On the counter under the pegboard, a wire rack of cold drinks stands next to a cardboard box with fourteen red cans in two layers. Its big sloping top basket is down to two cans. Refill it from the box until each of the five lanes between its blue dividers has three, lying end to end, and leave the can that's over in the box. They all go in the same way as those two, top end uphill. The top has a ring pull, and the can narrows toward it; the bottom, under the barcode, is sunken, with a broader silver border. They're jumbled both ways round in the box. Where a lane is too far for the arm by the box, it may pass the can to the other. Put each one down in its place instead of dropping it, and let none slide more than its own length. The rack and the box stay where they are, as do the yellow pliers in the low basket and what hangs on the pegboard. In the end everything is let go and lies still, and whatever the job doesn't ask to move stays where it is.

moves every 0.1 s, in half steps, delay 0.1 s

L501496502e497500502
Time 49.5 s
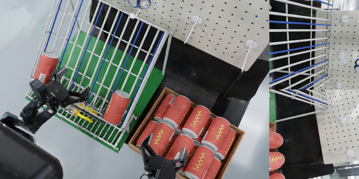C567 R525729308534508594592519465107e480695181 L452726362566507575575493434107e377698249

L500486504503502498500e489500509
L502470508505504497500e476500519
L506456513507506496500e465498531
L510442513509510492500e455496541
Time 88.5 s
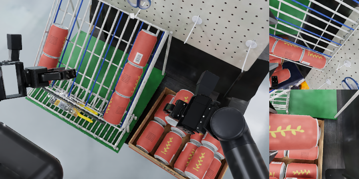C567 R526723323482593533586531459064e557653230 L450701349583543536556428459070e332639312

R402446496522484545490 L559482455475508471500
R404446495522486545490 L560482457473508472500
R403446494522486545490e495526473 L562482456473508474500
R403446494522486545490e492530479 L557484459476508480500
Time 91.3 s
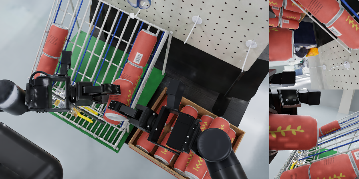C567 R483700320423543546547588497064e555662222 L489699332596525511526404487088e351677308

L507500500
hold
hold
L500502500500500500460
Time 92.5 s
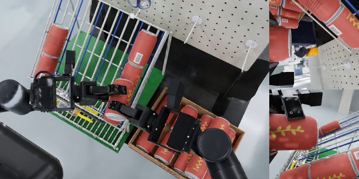C567 R483700320423543546547588497064e555662222 L489699332596525511526404487064e353678308

R502500499500500500513 L499500503
R502504499
R512498493 L501494502
R524492485 L501494502
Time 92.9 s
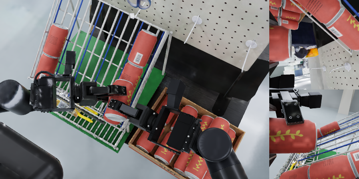C567 R484699320422543546547588497077e556661220 L489700332596526511527405487064e353678308

R546482472498500497500 L493494511504498507490
R563476462 L485492521507498515490
R577492458493506485500 L467484546512494528490
R578514455488510477500 L454480563517494539490
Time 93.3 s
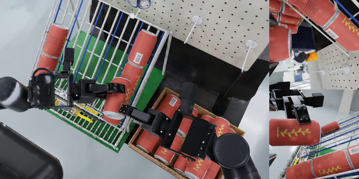C567 R495696314425547547551586494077e559656214 L485701336592537514539409485064e352674311

R571530455485510472500 L446474577522492545490
R569542456482510466500 L443472584524492547490
R565548456482510466500 L441468585525494546490
R565550456480510467500 L442468589527494544490
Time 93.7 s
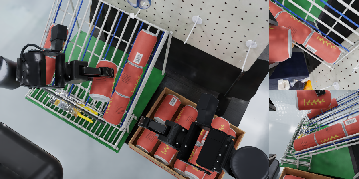C567 R511705304444570544570569479077e561649205 L472696353570566527571435474064e350663319

R564552454479512466500 L439468593528492542490
R565550456481512465500 L439470593529492541490
R564552454484512465500 L437472592531492540490
R564554454484512465500 L437472592532494537490
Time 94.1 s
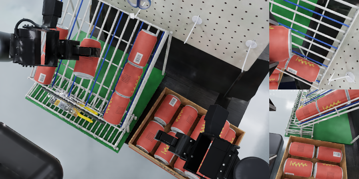C567 R523713297466585540581548466077e562646201 L460692368550576542586461467064e351657324

R562554451482512466500 L433472594534496533490
R560554452482512466500 L432472597535496530490
R561556454483512468500 L430472596539498526490
R556558454484512470500 L430472596540502520490
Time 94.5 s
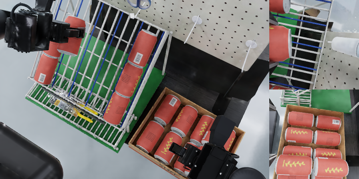C567 R537723289492595531586523454077e561645198 L447687387533571562592490462064e350650326

R552564462485510472500 L434484592538504517490
R545570466487508475500 L438494591535504516490
R533570478491506485500 L458520581526502512490
R523568484492506491500 L473536575517500509490
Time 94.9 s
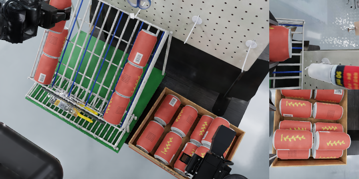C567 R547736284511596524585503448077e561648198 L436685405529556577590510458064e347647326

R512552493494504494500 L492540549508500505490
R503540493 L501534532
R501522495 L505518516
R500512493 L500504507
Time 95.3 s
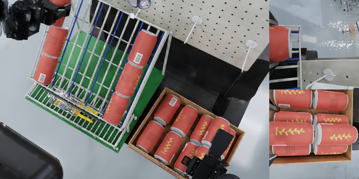C567 R549743284514597522585500447077e560651200 L436692412528555578590513458064e349650326

R501506495 L499496505
R501506495 L499496505
R500504496 L498496504
R498502497 L499496503
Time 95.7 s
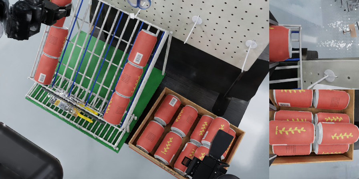C567 R549744283514597522584500446077e560652200 L436692412528555579590513458064e350651326

L499498503
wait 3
R503524505500500500493 L504516514
R506550510500500500493 L508534525
R506570510500500500494 L513550529
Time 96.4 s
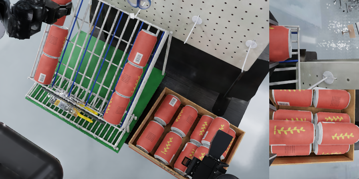C567 R549748284514597522585500447072e559654202 L437694415528554579590514459064e352652327

R508576509 L514554531
R506562506 L510542524
R505544504 L508528516
R503520505 L505512509
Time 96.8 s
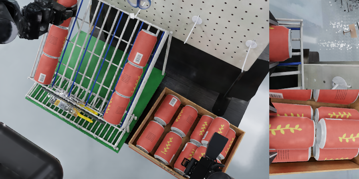C567 R551761286514597522585500447071e557659206 L439703420528555579590514459064e356656328

R501506502 L504504502
hold
hold
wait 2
R501500502501502502460 L499500498502500499514
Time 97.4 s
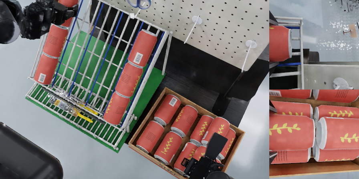C567 R551761286514597522585500447071e557660206 L439703421528555579590513459064e357657328

R501498502501502502460 L499500498502500499507
R498498501500500500460 L495490484500500500505
R500498500500500500460 L488482472
R500478500500500500460 L482458448497502499500
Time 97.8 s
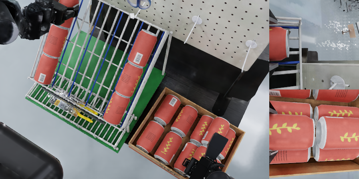C567 R551761286514597522584500446063e557659206 L439700418529553580590513459071e354655327

R500456500 L478444425
R502412508 L497452410490510487500
R506378513 L520472401478520476500
R482372528511496510490 L530494402472524470500
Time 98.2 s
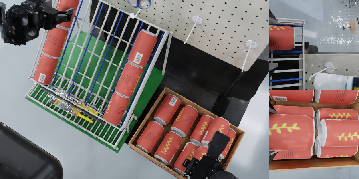C567 R549744285511597521584502446063e559654203 L440690399544557569586495450071e344646323

R458382539516492518490 L537502407470524467500
R432404550521488527490 L542514407464524468500
R419422556525486534490 L543514409462522469500
R410436557524486537490 L542512411461520467500
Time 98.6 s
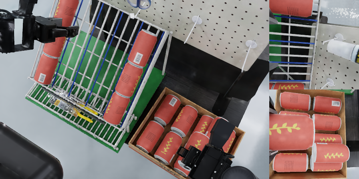C567 R536728293491594533585524454063e561649201 L449691383566558548573465442071e339642320

R409442558524486537490 L543514409460520468500
R402442559524484539490 L543514409458518474500
R401444557521484539490 L546514407457518475500
R405444560521484539490 L550512404454518474500
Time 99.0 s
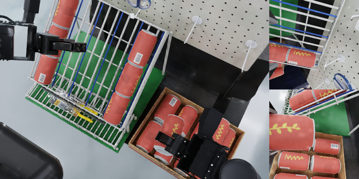C567 R515718304461581544578554469063e560651205 L459691364583551521554434448071e339644319

R404444561521484539490 L547514408452516475500
R404444558519484540490 L547514411452516478500
R403442556518484541490e477546554 L546514409453516480500
R416448551516486535490e476544552 L541512421459514483500
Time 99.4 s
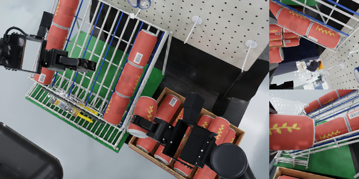C567 R495707315435560547562577486063e558657214 L469693346592538495535412469071e342651320

R425456546515488533490 L534512433463512485500
R449470531509492523490 L523510453473506491500
R465476523507494515490 L515510467481504495500
R484484512504498507490 L507506481489502497500
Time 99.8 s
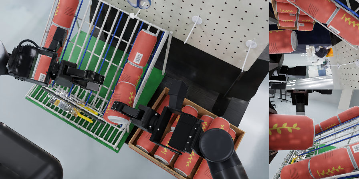C567 R484701321423545546548588495063e554663222 L475694335594529482526405485071e346658320

R495490508 L502506492
R500492504 L499506498
R500492504 L499504498
R502492503 L499504498
R502492503 L498504497
R501494502 L499504498
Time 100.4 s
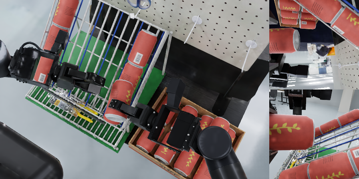C567 R483701322423544546548588496063e554664223 L475694335594528482526404487071e347659320

R499494503
R500496500
hold
hold
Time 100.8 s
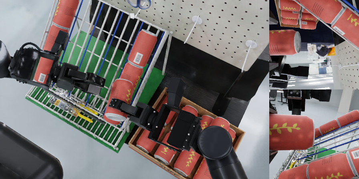C567 R483700322423544546547588496063e554664223 L475695334594528481526404487071e347659320

hold
hold
L517508494500502500517
L536514490498502501517
L553518484498502501513
